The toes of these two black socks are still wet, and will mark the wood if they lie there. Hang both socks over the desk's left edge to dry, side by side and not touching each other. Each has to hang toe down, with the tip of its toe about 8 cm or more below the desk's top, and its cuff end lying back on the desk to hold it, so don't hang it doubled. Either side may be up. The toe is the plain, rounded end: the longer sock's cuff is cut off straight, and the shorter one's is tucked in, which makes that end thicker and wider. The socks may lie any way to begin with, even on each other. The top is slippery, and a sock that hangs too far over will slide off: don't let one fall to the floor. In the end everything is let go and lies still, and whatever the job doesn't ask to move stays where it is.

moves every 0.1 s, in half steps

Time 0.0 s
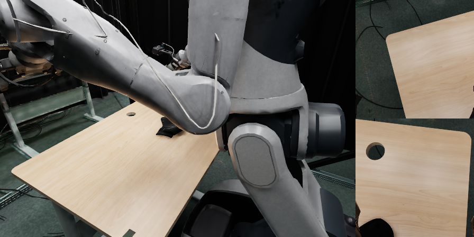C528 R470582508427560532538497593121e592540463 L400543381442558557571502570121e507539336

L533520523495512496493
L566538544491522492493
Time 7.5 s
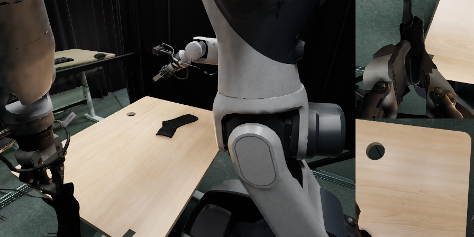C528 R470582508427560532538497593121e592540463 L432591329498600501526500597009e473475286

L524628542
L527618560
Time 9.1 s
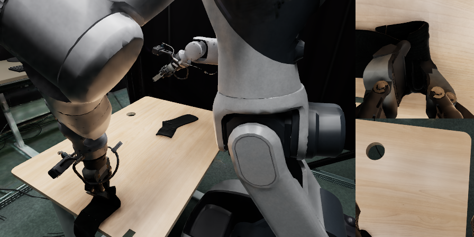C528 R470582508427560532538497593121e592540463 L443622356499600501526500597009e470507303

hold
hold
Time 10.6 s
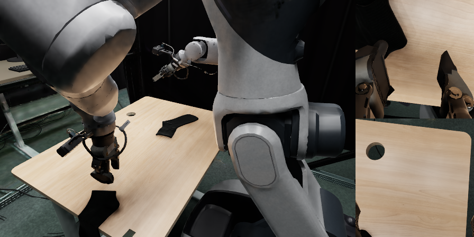C528 R470582508427560532538497593121e592540463 L449609366499600500526500597048e468504302

L546452612
L554466621506504500500
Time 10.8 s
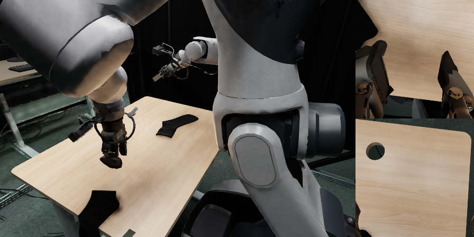C528 R470582508427560532538497593121e592540463 L453605377499600501527499596049e468508307

L555476619506504500500e602634562
L557484618503502500500e628650582
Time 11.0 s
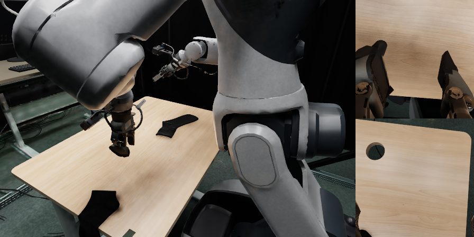C528 R470582508427560532538497593121e592540463 L457603387498600504532497595049e471515312

L567490624500494497500e632642604
L578498636501492496500e620620625
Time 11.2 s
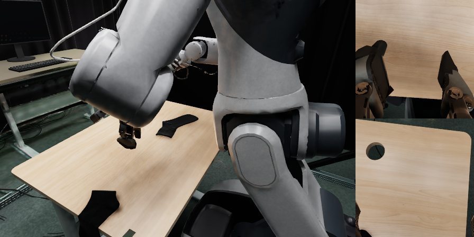C528 R470582508427560532538497593121e592540463 L461603397497600503533498595049e480526320

L581502644502492494500e602592636
L580510640504496493500e577560631
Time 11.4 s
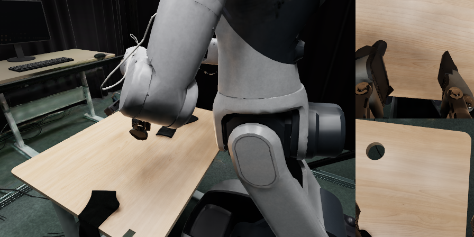C528 R470582508427560532538497593121e592540463 L469603412499600504530497595049e489534333

L566514623505500494500
L548522597
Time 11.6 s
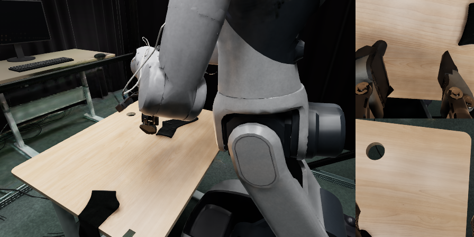C528 R470582508427560532538497593121e592540463 L474605420500600505530495595049e493536341

L543522590
L536526574
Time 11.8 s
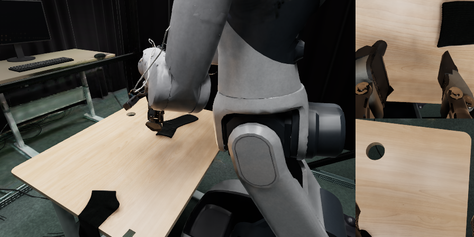C528 R470582508427560532538497593121e592540463 L479607431500600506530495595049e498537351

L533528563e552500571
L524530545e554500557
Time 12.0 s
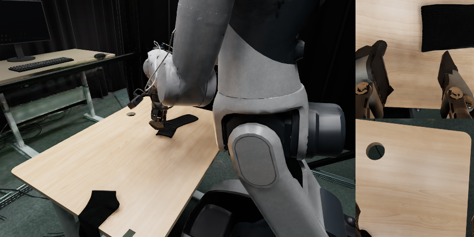C528 R470582508427560532538497593121e592540463 L481610437499600506531495595049e502537358

L525532535
L511520515
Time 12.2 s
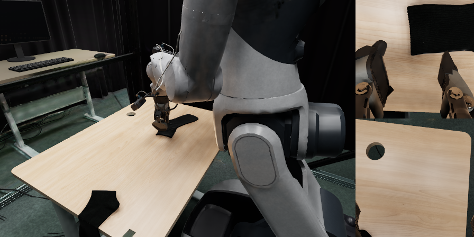C528 R470582508427560532538497593121e592540463 L483613440500600506531495595049e505537362

L505506504
hold
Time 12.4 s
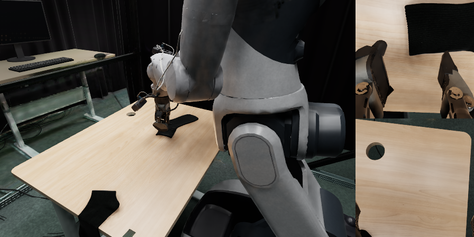C528 R470582508427560532538497593121e592540463 L483613440500600505531495595049e506537363

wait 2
L500526503
L502554504
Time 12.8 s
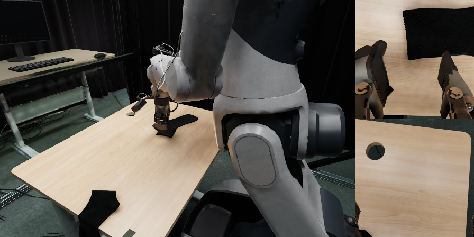C528 R470582508427560532538497593121e592540463 L483617441500600506531494595049e506536364

L504552498
L505536497
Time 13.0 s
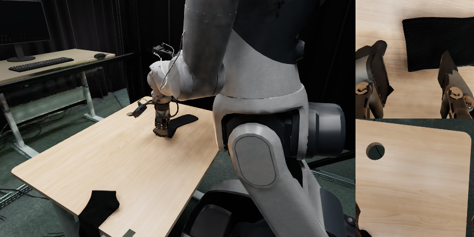C528 R470582508427560532538497593121e592540463 L483622441500600506531494595049e507536366

L503518500500502500460
L503506500500502500460e512500505
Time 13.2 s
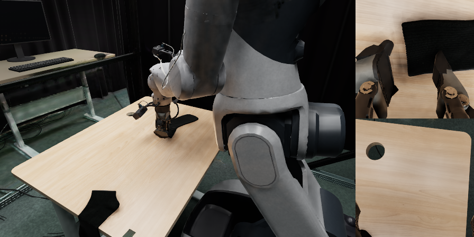C528 R470582508427560532538497593121e592540463 L483623441500600506532495595028e508536366

L500500500500500500462e510500504
L504500498500498497481
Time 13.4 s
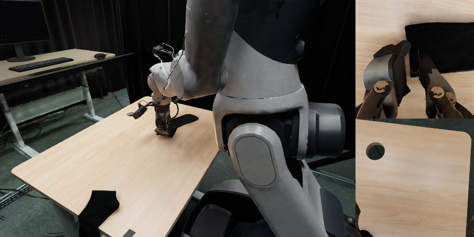C528 R470582508427560532538497593121e592540463 L483623441500600506531494595008e509536367

L501500498501500498492
L500500500500500500492
